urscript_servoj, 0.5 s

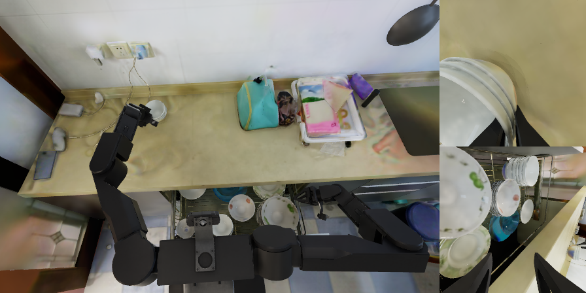R joints -39 97 83 -95 45 -32 -58, 215 -413 3, 4 78 -62, 4 62 78, 45. L joints 84 -26 -81 38 -46 -53 43, 682 286 53, 38 -26 -89, -72 52 -46, 9. Camera -11 -49 1021, 46 -2 -89, -7 -100 -1
servoj([-0.6780, 1.6862, 1.4462, -1.6643, 0.7916, -0.5589, -1.0202]) # right
rq_move(141) # right
servoj([1.4635, -0.4592, -1.4088, 0.6590, -0.8088, -0.9326, 0.7571]) # left
rq_move(232) # left

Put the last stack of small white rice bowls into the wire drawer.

rq_move(138) # right
servoj([1.5335, -0.4625, -1.4240, 0.6756, -0.8161, -0.9863, 0.8061]) # left
rq_move(246) # left
